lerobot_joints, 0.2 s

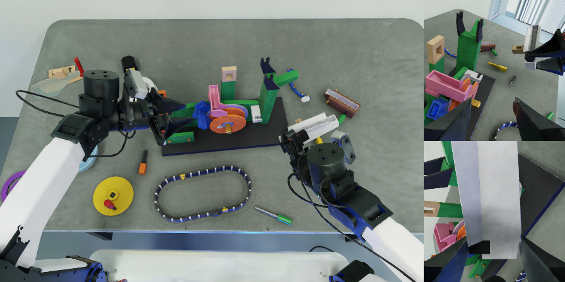R joints 33 57 43 -18 13 79, 304 -157 194, 79 25 -55, -40 -46 -79, 47. L joints -16 81 70 -25 51 16, 338 79 266, 29 -88 -38, -88 -40 25, 42. Camera -2 7 851, 43 2 -90, 2 -100 -1
{"right_j1.pos": 32.9, "right_j2.pos": 57.1, "right_j3.pos": 42.7, "right_j4.pos": -18.1, "right_j5.pos": 12.9, "right_j6.pos": 79.3, "right_grip.pos": 54, "left_j1.pos": -15.5, "left_j2.pos": 81.4, "left_j3.pos": 70.1, "left_j4.pos": -24.8, "left_j5.pos": 50.9, "left_j6.pos": 15.9, "left_grip.pos": 48}

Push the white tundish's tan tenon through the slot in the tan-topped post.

{"right_j1.pos": 37.5, "right_j2.pos": 61.5, "right_j3.pos": 45.1, "right_j4.pos": -10.5, "right_j5.pos": 17.2, "right_j6.pos": 84.5, "right_grip.pos": 3, "left_j1.pos": -17.3, "left_j2.pos": 89.5, "left_j3.pos": 79.8, "left_j4.pos": -30.9, "left_j5.pos": 55.6, "left_j6.pos": 21.6, "left_grip.pos": 48}
